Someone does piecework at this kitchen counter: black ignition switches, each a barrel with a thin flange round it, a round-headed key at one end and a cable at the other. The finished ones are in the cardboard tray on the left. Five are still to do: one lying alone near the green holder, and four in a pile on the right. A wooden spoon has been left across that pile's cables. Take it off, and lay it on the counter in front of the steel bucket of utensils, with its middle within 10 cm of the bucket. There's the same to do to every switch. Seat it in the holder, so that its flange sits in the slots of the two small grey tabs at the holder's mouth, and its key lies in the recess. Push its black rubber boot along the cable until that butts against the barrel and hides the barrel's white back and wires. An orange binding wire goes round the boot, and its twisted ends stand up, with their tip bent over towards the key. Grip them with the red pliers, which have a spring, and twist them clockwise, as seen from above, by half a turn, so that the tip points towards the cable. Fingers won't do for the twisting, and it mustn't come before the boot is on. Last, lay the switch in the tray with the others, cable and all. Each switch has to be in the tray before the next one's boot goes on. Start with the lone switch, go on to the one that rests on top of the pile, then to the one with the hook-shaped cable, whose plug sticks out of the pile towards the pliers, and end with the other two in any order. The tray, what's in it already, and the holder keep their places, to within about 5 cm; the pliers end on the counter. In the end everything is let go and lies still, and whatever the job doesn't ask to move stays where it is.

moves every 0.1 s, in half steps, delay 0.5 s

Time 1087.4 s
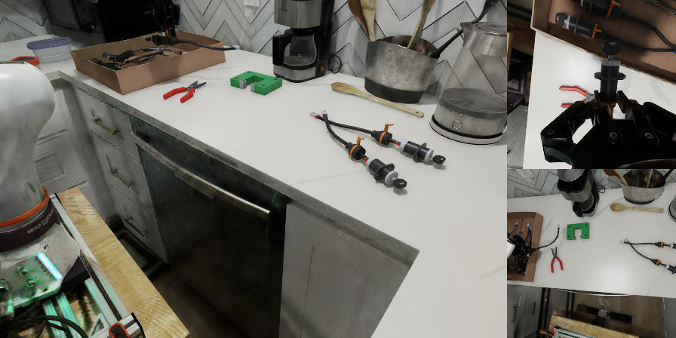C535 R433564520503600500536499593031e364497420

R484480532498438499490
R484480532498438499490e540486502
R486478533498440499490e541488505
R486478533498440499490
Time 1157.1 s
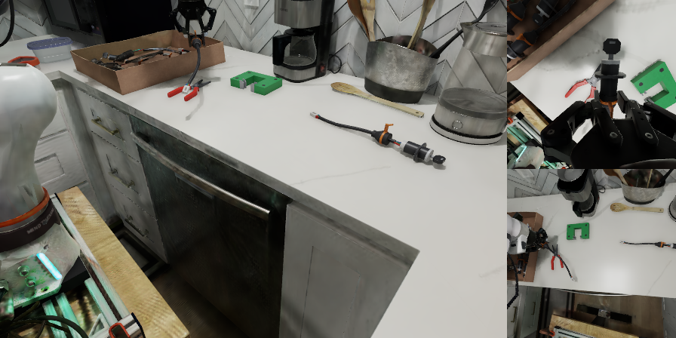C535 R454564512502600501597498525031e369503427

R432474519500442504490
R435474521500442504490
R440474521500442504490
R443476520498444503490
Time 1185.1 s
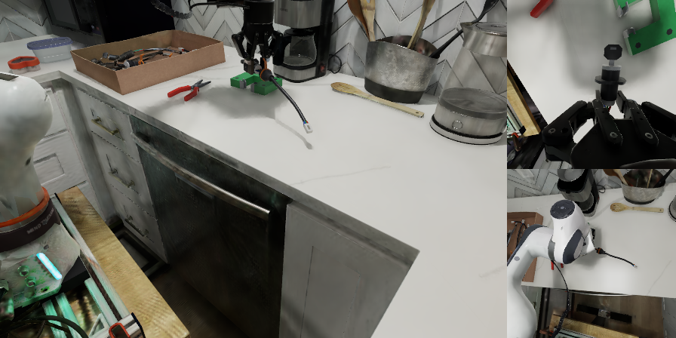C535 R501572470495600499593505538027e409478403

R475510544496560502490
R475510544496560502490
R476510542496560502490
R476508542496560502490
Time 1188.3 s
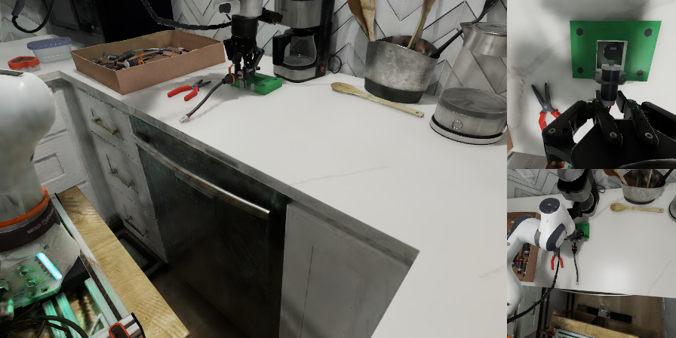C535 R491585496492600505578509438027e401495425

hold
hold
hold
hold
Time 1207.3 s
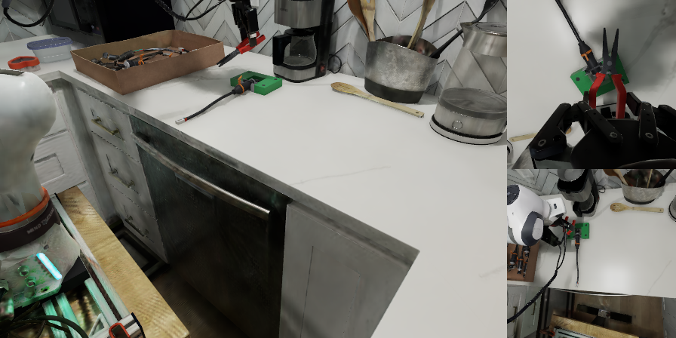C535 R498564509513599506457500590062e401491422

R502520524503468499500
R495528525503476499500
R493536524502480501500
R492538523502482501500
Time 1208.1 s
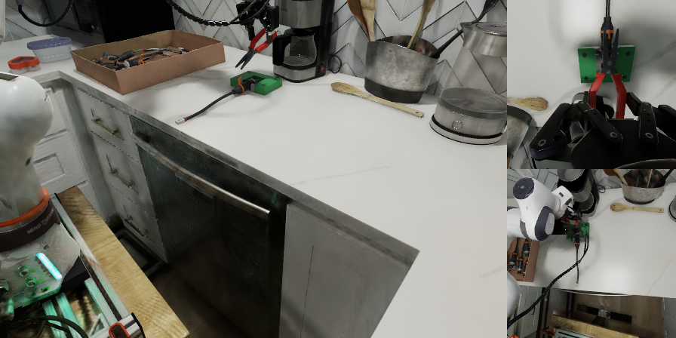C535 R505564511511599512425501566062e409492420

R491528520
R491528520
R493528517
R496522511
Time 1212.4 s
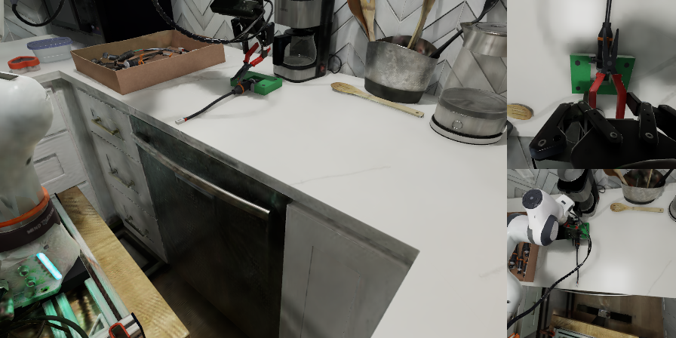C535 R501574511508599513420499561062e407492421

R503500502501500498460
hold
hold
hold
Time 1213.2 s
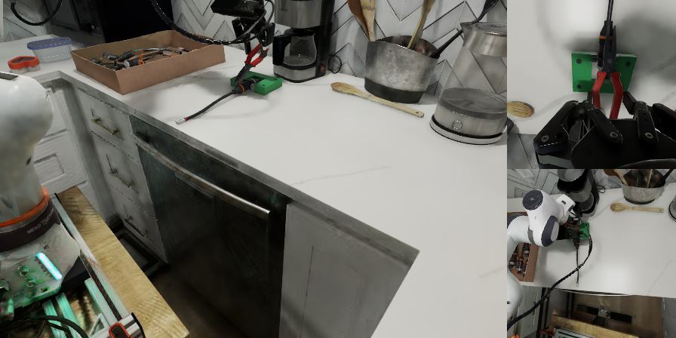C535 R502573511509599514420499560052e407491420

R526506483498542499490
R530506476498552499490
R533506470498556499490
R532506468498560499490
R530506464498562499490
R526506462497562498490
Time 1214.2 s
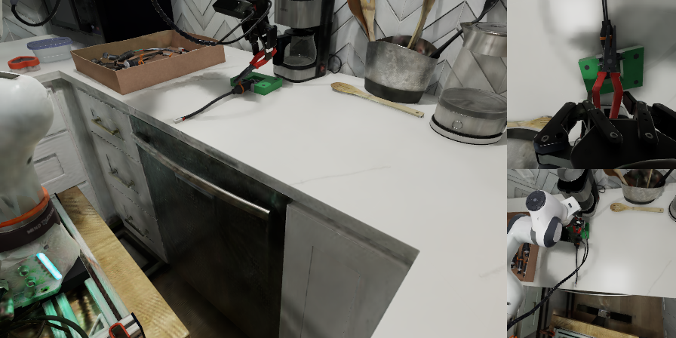C535 R507573505513599511446498584051e406491421

R506504453496564500490
R501502453494564499490
R499502453494564499490
R494502453493564501490
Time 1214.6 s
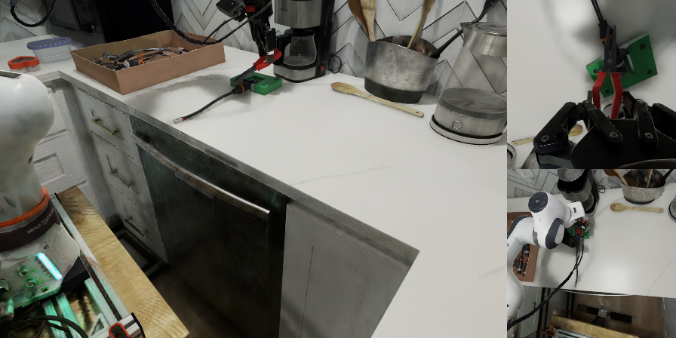C535 R510573499515599507472497596051e405491421

R492500454493564501490
R487500454493564501490
R484500454493564501490
R480498454493564501490
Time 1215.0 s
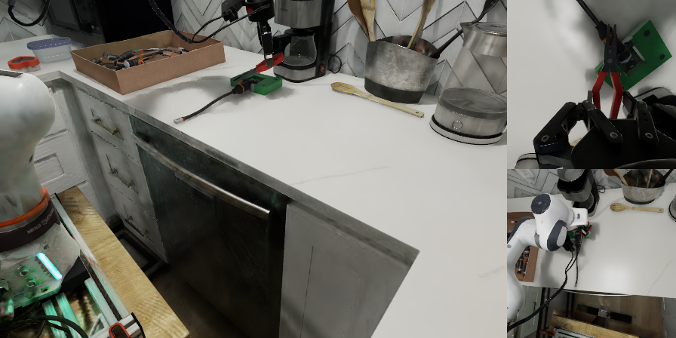C535 R511574492516599503501496600051e403491421

R477498455493564501490
R473498457493564501490
R471498458493564501490e481498501
R467498461493564501490e479498500
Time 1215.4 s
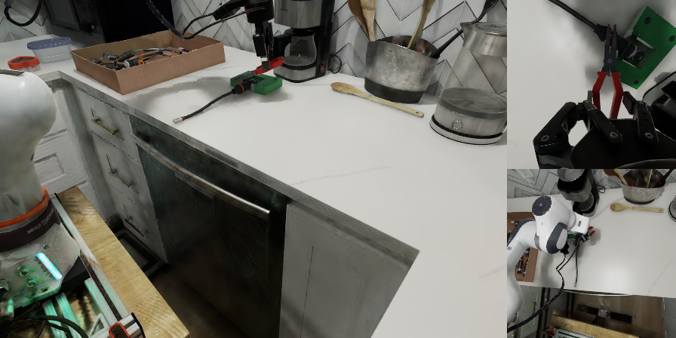C535 R510574486515599499529497596051e400490421

R464496461493564501490
R462496465493564501490
R459496467493564501490
R457496471493564501490
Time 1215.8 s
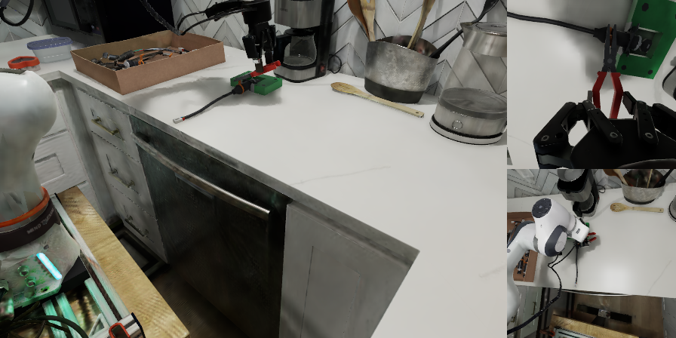C535 R507574480514599494556497583051e397490421

R453496473493564501490
R451496477493564501490
R452496480495564502490
R450496483495564502490
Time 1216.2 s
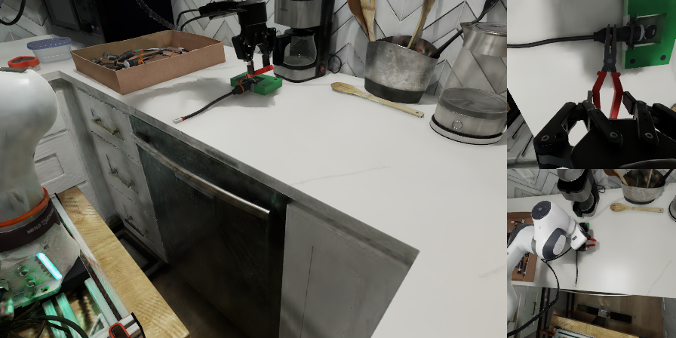C535 R502574476511599490578498563051e394489420

R449496485495564502490
R449496489495564502490e477506503
R447496493495564502490e479506504
R447496496495564502490
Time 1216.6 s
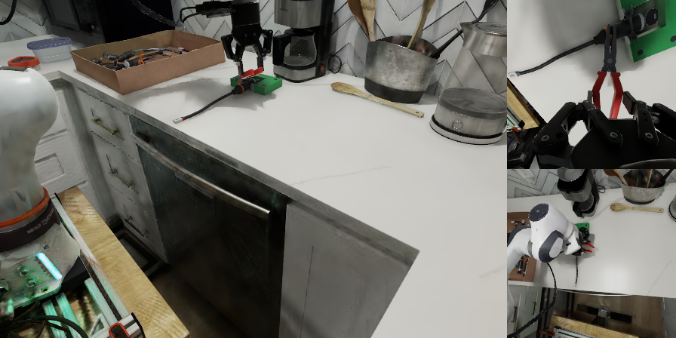C535 R497574473507599487593498538051e390489420

R447496500496564502490
R448496503496564502490
R448496507496564502490
R447496512495564502490
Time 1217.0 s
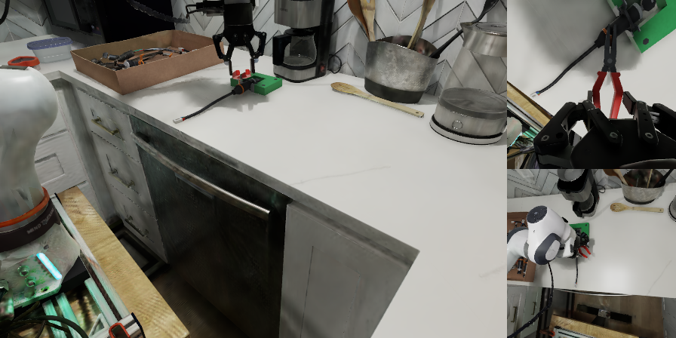C535 R490574471503599485600498510051e387489420

R451496514495560502490
R462494511495546502490
R466496511495540502490
R469496510495538502490
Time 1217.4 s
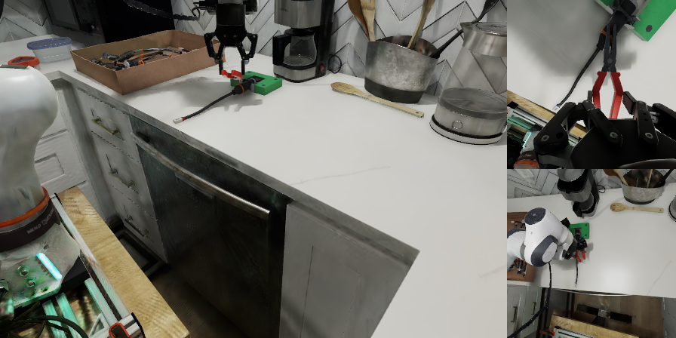C535 R484574472498599486598499480051e385489420

R472496509494532503490
R474496510494532503490
R474496510494532503490
R477494508494526503490
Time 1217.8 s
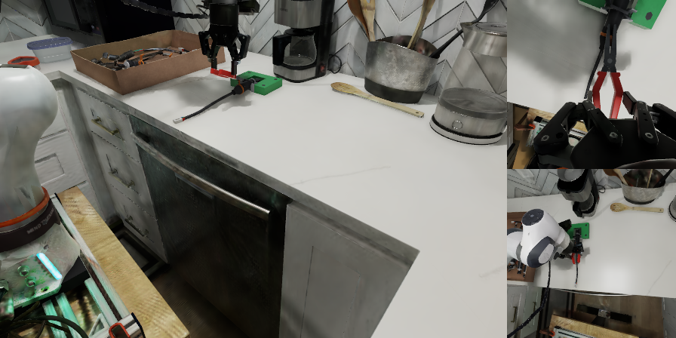C535 R479574473495599487591499458051e382490421

R479494509495524502490e483536530
R479494509495522502490e479542534
R482494508493520501490
R483494506491516500490
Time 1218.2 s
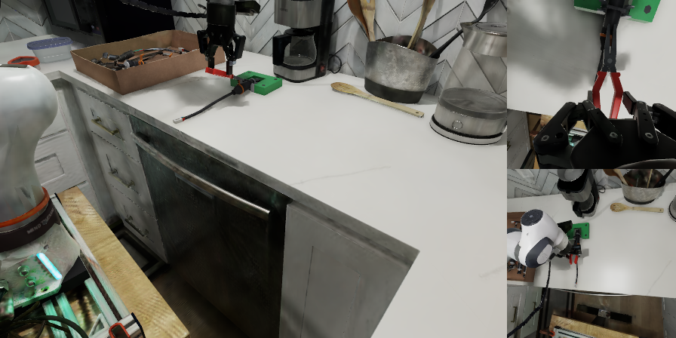C535 R476574475492599488584500446051e381491421

R485494506492514502490
R488494505492512502490e493530524
R489494503494510503490e495526520
R490494501494508503490
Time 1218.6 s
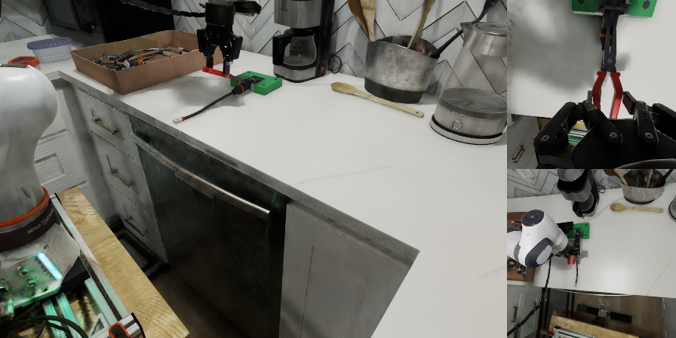C535 R475574476491599490580501439051e380493423

R490494501492506502490
R493494501492506502490
R493496501494504503490
R495496497
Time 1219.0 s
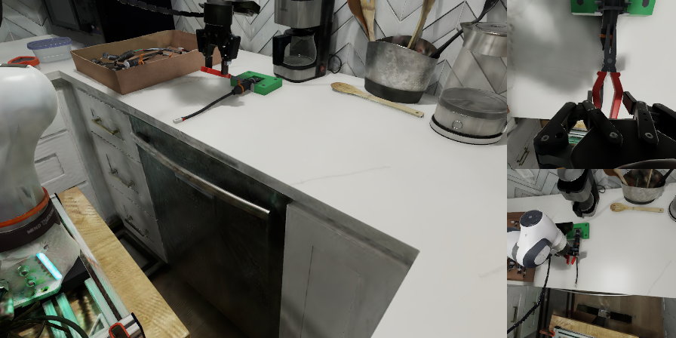C535 R474574476491599490578501437051e378496424

R496498495
R496498495
R496498495
R498498496502500501514
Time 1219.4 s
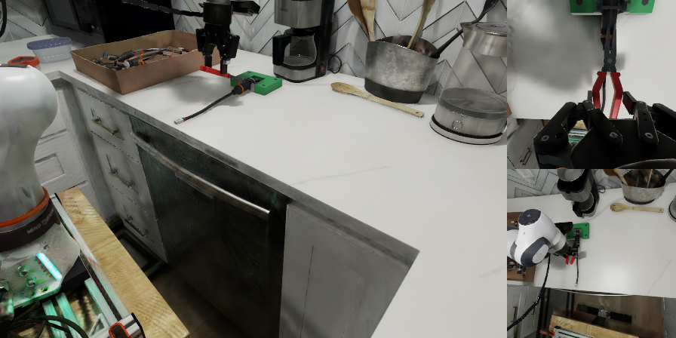C535 R473574477491599487576499435051e378498426

R498496499502500501511
R498496499502500501511
R503496502e494516510
R499474497e485510506
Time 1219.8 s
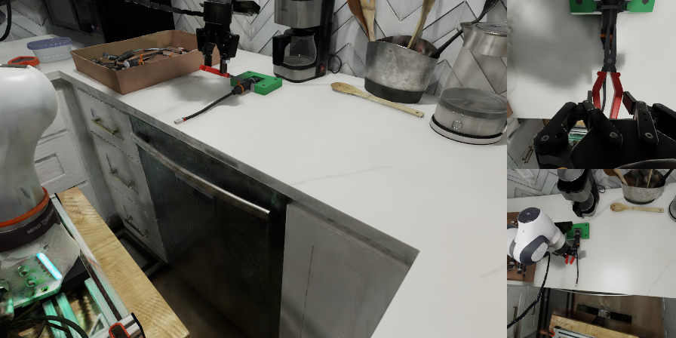C535 R473574477490599486576499435051e378499427

R496454491
R478464506512490486500
R459482523523482479500
R445516540532478472500
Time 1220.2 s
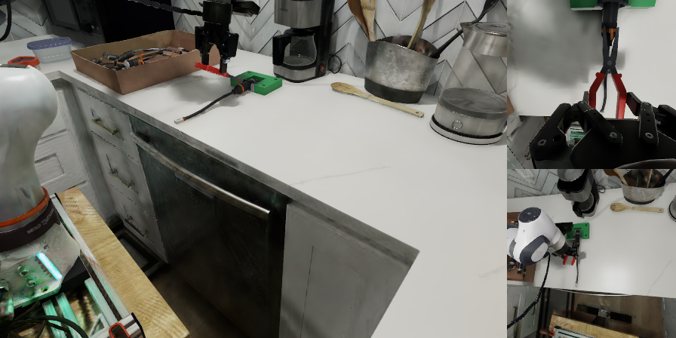C535 R472573475487598486575500434063e377499427

R442544545538476466500e355528455
R461548533529480468500e382534465
R469552526530480467500
R475552527533480466500
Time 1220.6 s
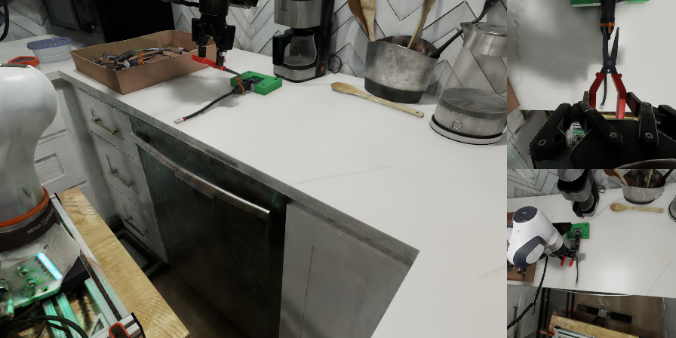C535 R468567476489599489575501434063e372499425

R486542520530482471500
R479544520531482469500
R476544526536482470500
R481538521532484472500
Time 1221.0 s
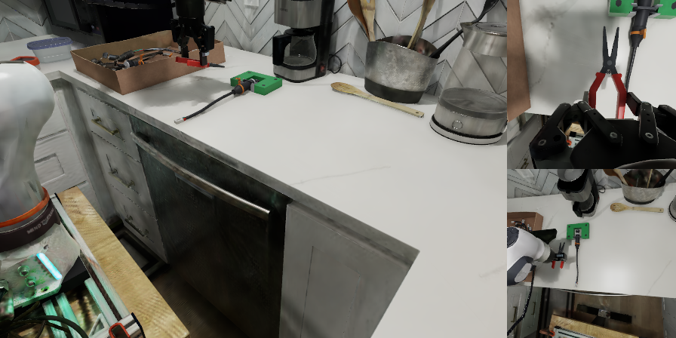C535 R457572484499600504581503441063e356501419

R486556513525488475500
R496572507520490477500
R509576500514492480500
R520572493507496483500
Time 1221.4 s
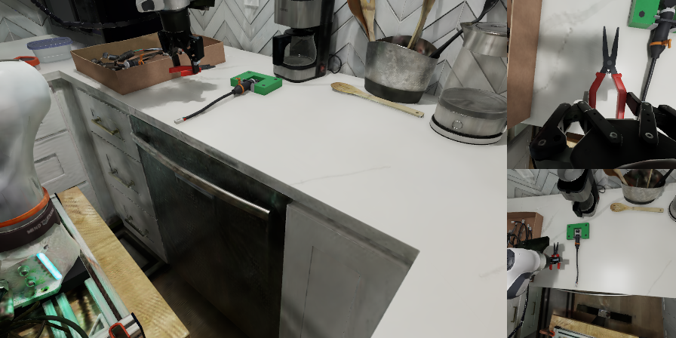C535 R450578490508598521586504449063e344505414

R525556489503498486500
R526544490503498486500
R530526492502498488500e508492502
R530516492502498488500e509488500
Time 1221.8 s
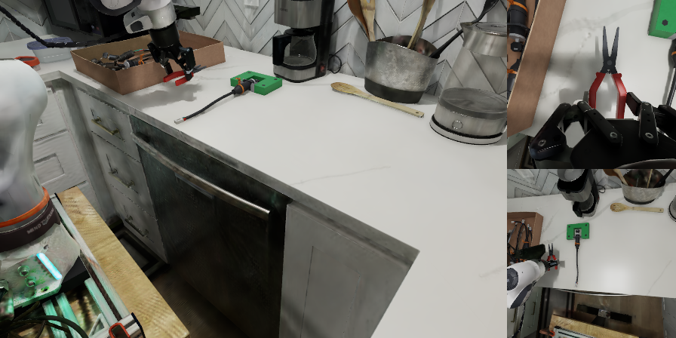C535 R444588494513594532589504454063e337509410

R527506492502498488521
R525504493503498490521
R523504492503498490518
R522504494503498490509
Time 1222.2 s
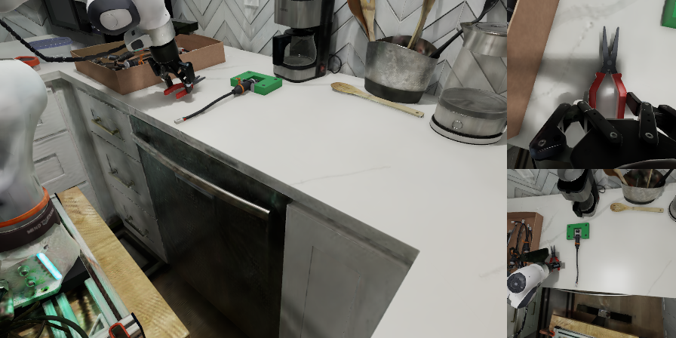C535 R444594494514594533589503454063e336511410

R519480495502498492500
R514456496
R531426497497504501500
R550404496490506506500
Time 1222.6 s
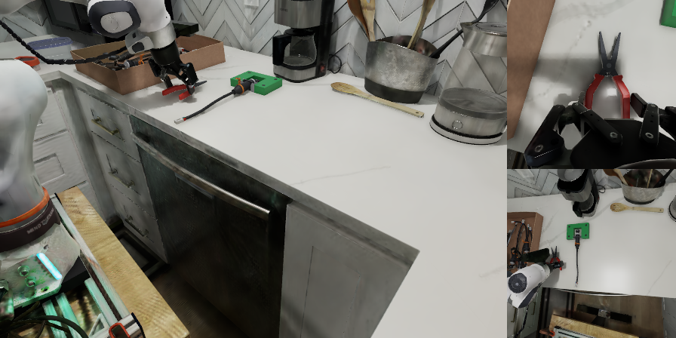C535 R445594493515593533589502454083e336511410

R570418498484512512467
R587442501479516516467
R594466500477518517470
R598478502476520518480
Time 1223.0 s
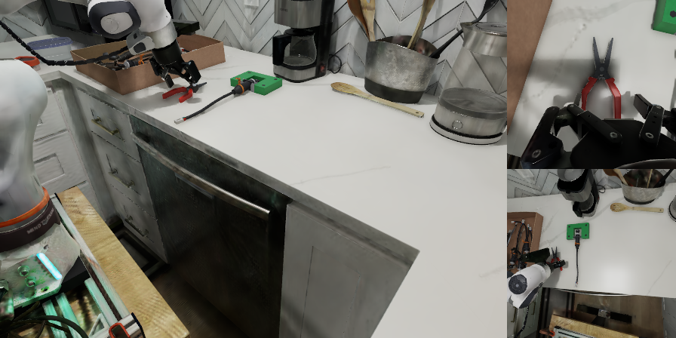C535 R448592493519592533589498454084e338510411

R594486505474520517489e624478565
R587488508474518517500e623484558
R577488509477518517500
R566486510480516514500
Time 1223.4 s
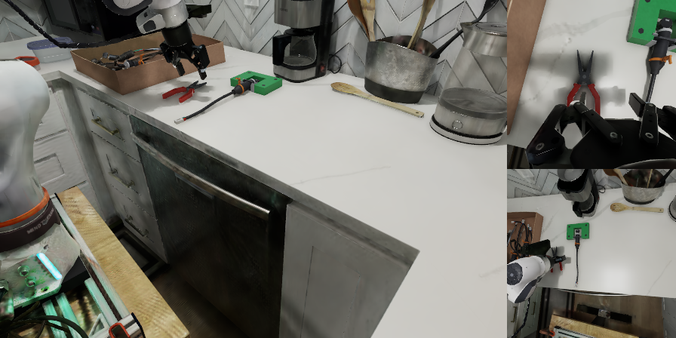C535 R459582491516596525587499451061e346507416

R552488509481514512500
R540490506482512511500
R529492505483512509500
R514494503487510507500
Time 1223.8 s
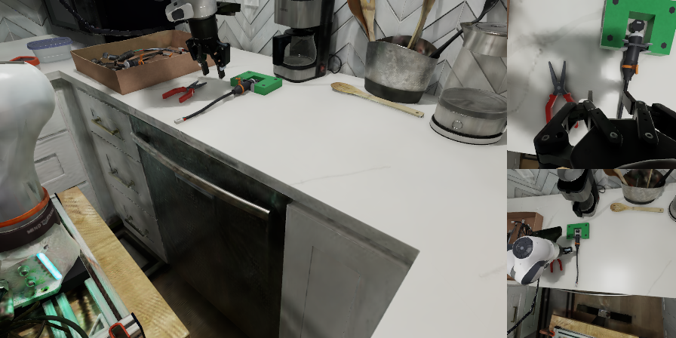C535 R476581491509599513583500444050e364505427

R511496501488508505500
R508498498488508505500e527512513
R509498496487510507500e529514514
R515500494485510506500
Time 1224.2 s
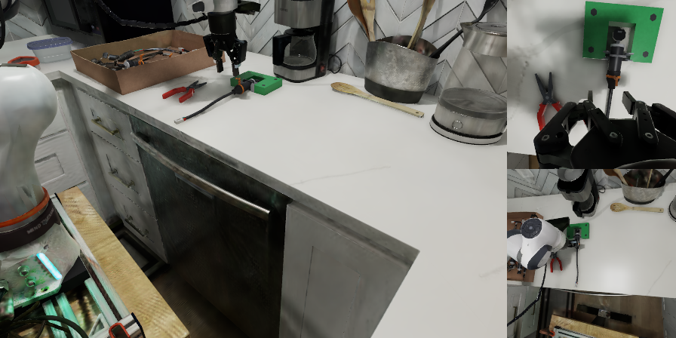C535 R483580491505600508581501441050e373506430

R519504495485510503500
R519506495485510503500
R511508493486508501500
R508510491487508499500
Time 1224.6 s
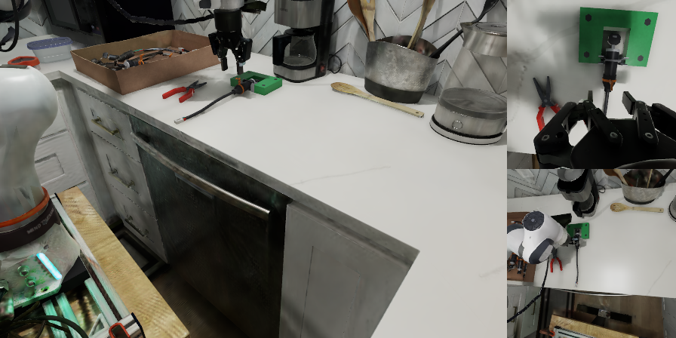C535 R484579492502600507580502441050e378506432

R503510490485508498500
R499510490485508498500
R499510490486508497500
R501512489488508498500
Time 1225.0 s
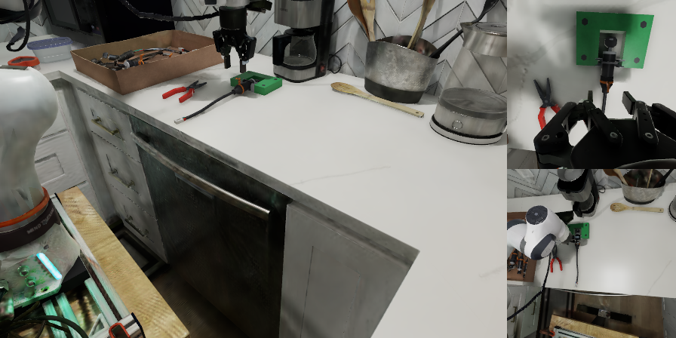C535 R487578493500600506579504439050e382506433

R502510492489506499500
R503508495492504498500
R504504498
hold
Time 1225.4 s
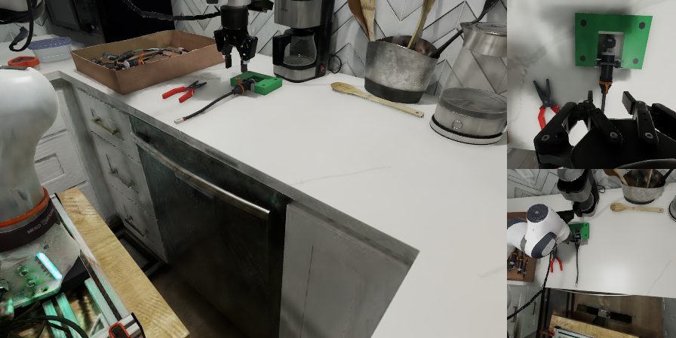C535 R487578492500600505579503439050e383507433

hold
R498496499
R498496499
R498496499
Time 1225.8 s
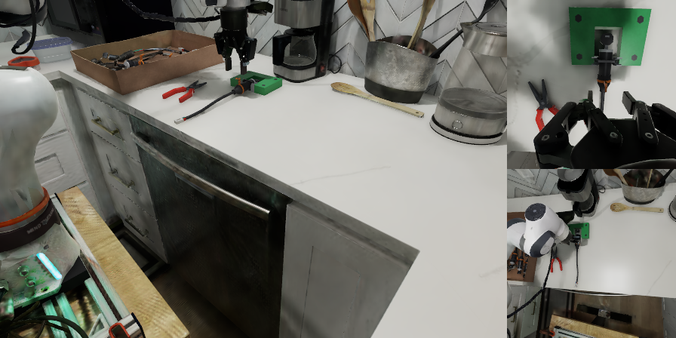C535 R487580491501600500577499437050e383508434

R498496499
R498496499
R497496501
R497496501
R497496501
R497496501
R497498501
R496498500
R496498500
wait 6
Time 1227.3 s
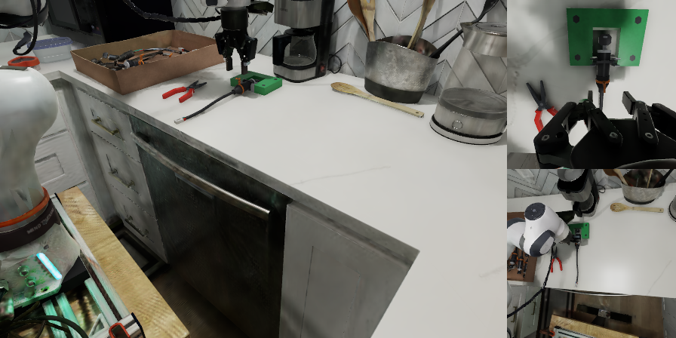C535 R488579492501600500577499436050e383509434

hold
hold
hold
hold
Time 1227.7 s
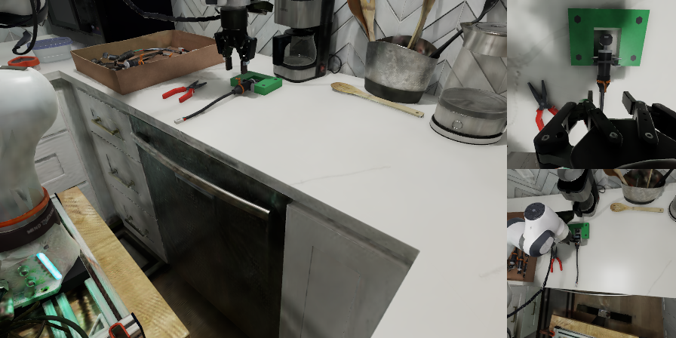C535 R487579492501600500577499436050e383509434

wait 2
R507522508498500503500
R512544519495500504500
R515564522495500504500
R519578522495502504500
R521578519
R523578520
R523560520
R521542519
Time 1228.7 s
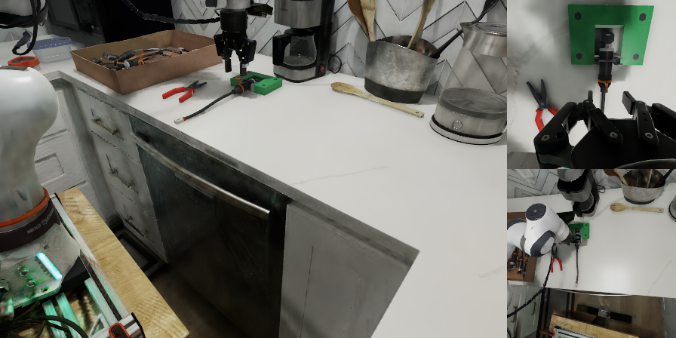C535 R486583492499600499578500437050e384509435

R520526518
R520518518
R520516518
R520516518
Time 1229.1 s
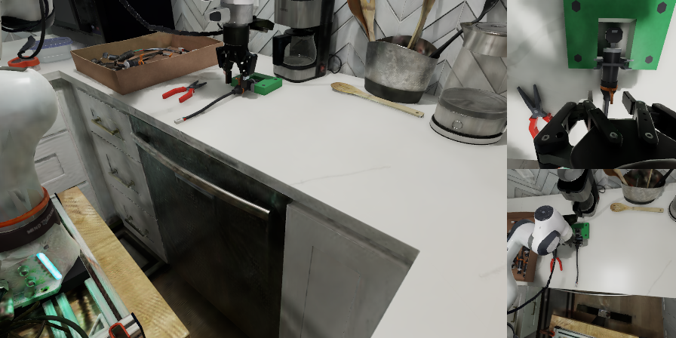C535 R486592492496600497578501437050e386512436

R517516514502502497460
R513514510499502497460
R509510505498502499460
R502504504498502499463
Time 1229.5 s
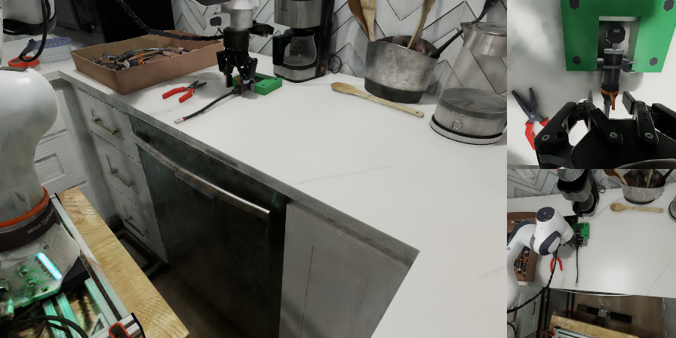C535 R487593493497600497577500437050e386513437

R501500503500502500469
R501500503500502500469
R501500503500502500469
hold
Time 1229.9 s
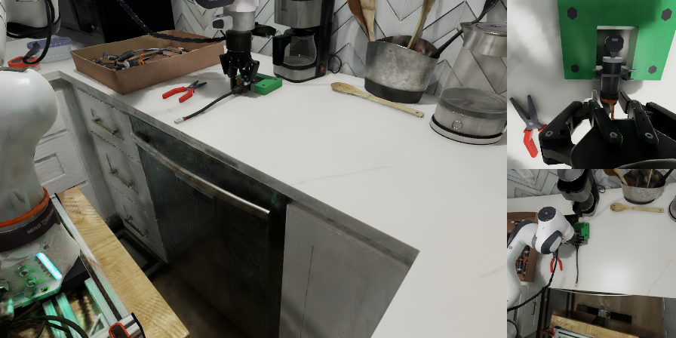C535 R489595494498600497577500436032e387515438

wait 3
R502478505
R505456507
R505428507
R506398510e510476490
R500362512501496498490e510462483
R494336515502492497490
R466356520501478498490
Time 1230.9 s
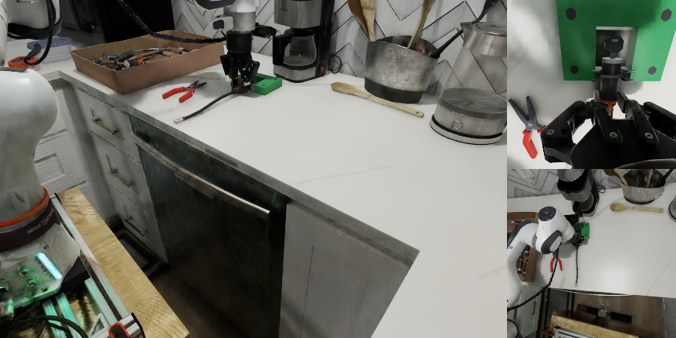C535 R489595494498600497577500436031e388515438

R435388518498466503490
R433428508497468505490
R423454507497460505490
R415466507497452505490
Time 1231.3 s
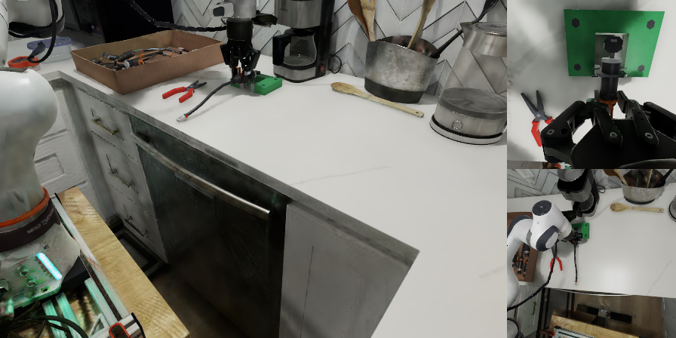C535 R490582496500600498578499438031e388513437

R407468510497444505490
R400468510497440505490
R398466509497440505490
R399466507497440505490
